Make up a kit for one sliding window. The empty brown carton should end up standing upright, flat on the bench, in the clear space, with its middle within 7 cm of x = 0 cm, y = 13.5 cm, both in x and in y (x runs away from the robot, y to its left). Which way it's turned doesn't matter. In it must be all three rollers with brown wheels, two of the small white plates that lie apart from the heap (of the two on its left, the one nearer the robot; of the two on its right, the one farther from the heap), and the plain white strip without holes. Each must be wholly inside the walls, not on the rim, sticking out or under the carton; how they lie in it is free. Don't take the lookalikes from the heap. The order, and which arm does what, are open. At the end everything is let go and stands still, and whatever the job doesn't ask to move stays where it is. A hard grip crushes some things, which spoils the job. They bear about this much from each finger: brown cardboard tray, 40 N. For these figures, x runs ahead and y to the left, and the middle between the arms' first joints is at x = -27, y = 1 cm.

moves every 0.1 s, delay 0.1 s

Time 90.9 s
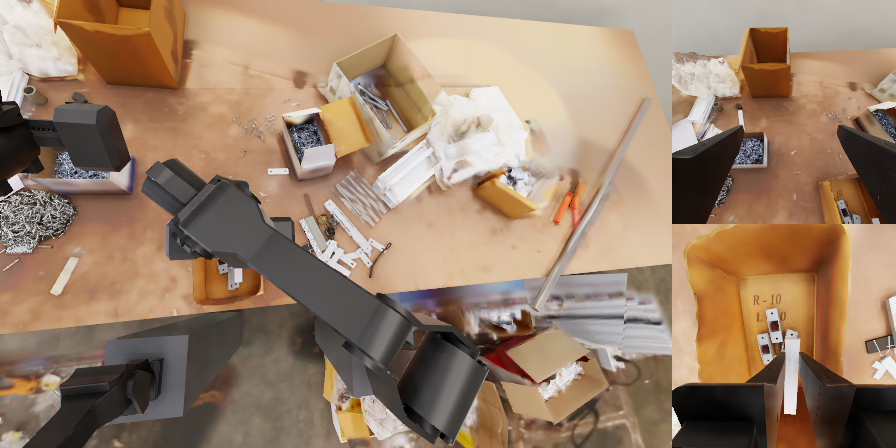C574 R476642275492600506599507508010 L434588305498563577600500503086

R490533494495500493500
R496514497498500497500
R499503499
R500500500
hold
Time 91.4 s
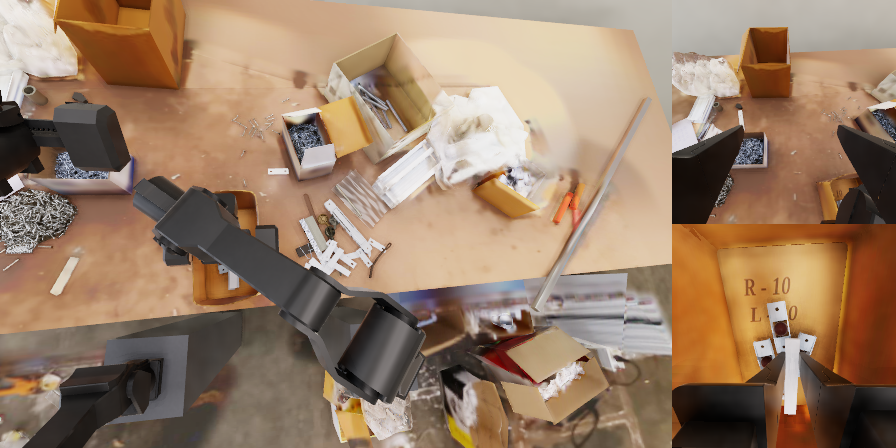C574 R473653273501600500600499508010 L434588305498563577600500503086

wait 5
L487500499500496500500
L459500496500487500500
L438500491500480500500
L446500489500482500500
L475500494500492500500
L495499499
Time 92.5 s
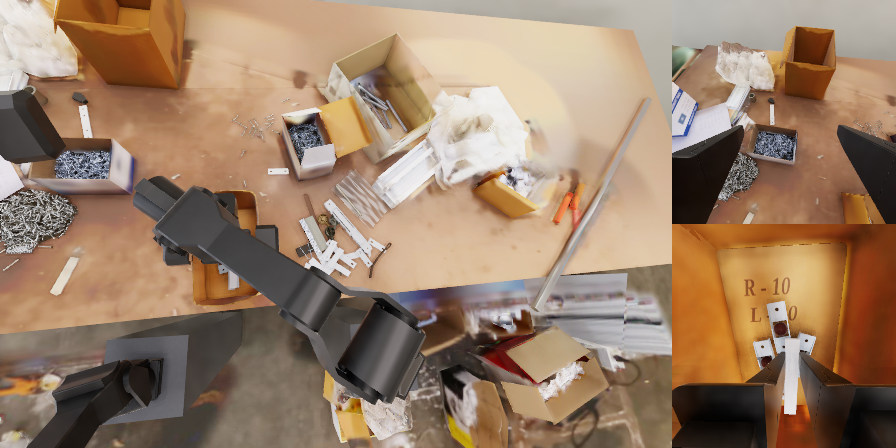C574 R473653273501600500600499508010 L415588302481563575597500525086

hold
hold
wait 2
R500500500500500500511
R500500500500500500511
R500499500500500500507
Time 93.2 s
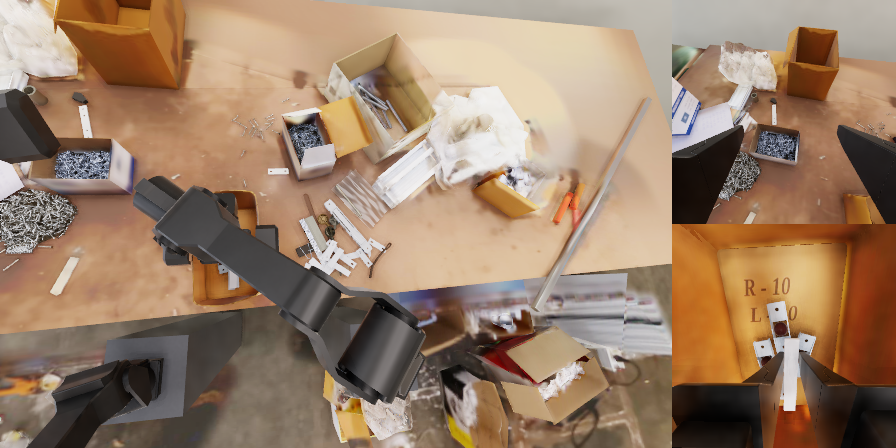C574 R473653273501600500600499508018 L414588302481563575597500525086

hold
hold
hold
hold
R500489500
R500479500
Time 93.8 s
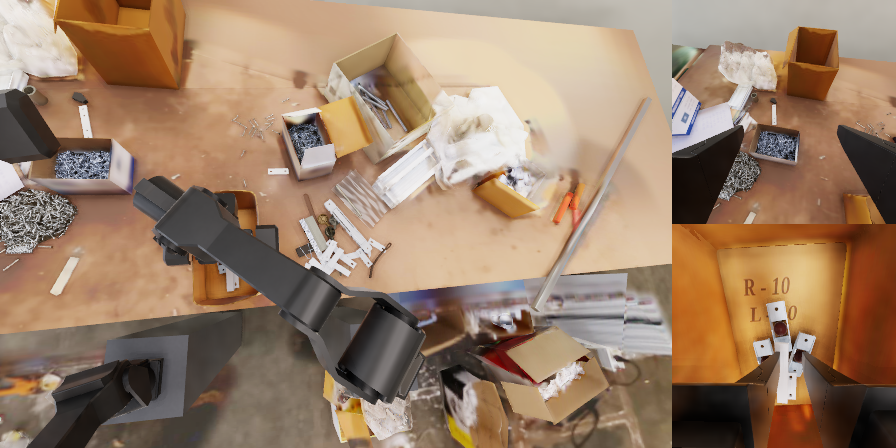C574 R473653273501600500600499508020 L414588302481563575597500525086

R499463501504500505500
R500454500506500508500
R504450500508500510500
R509452501508500510500
R522459501507500510530
